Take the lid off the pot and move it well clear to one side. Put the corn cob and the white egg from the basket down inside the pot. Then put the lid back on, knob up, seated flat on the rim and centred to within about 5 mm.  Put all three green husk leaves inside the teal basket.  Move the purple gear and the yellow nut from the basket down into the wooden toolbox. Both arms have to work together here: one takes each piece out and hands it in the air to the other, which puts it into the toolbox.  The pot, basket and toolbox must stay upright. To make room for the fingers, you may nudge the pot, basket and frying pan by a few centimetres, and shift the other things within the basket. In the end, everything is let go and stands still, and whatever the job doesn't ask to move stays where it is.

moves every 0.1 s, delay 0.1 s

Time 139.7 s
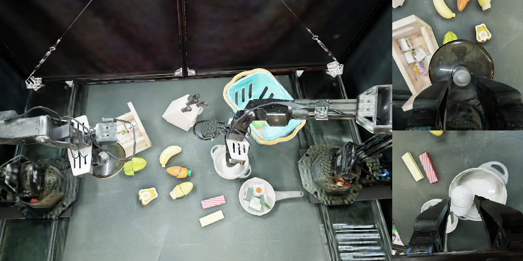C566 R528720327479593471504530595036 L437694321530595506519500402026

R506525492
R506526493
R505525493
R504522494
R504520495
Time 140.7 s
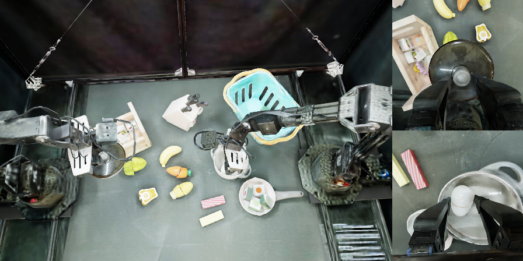C566 R528735326479593471504530595036 L437694321530595506519500402026

R501499498
R502499498
R501499498
hold
hold
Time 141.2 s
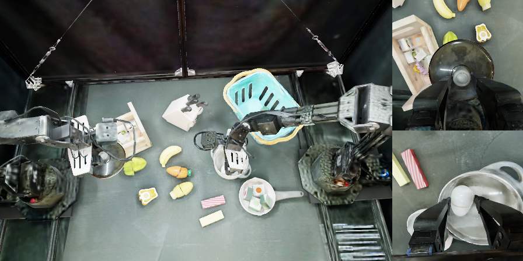C566 R528735326479593471504531595036 L437694321530595506519500402026

hold
hold
R500499499500501501514
R501500499500501500507
hold
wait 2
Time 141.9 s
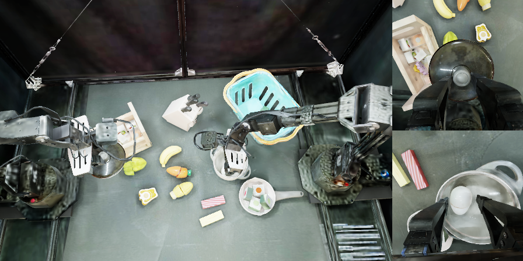C566 R528735326479593471504531595043 L437694321530595506519500402026

R502500499
hold
R498486500500500501500
R495473500501500502500
R494453501504495504500
R495440499506490504500
R475447489510482504500
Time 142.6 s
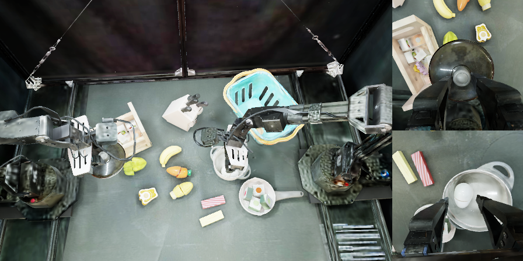C566 R527725326478594472501528596043 L437694321530595506519500402026

R455460479512478504500
R437479470512477504509
R429492467512478504509
R428503468512479505512
R431507469512479505508
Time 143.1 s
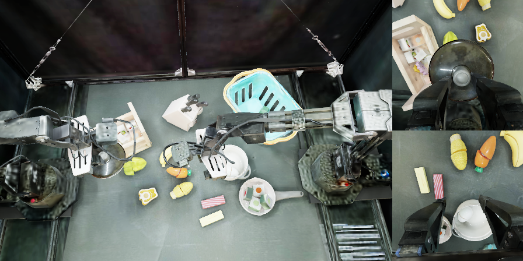C566 R505712317480596482468511594052 L437694321530595506519500402026

R448520478509485504500
R463530485505491503500
R483535493502496501500
R497536497501499499500
R501521499
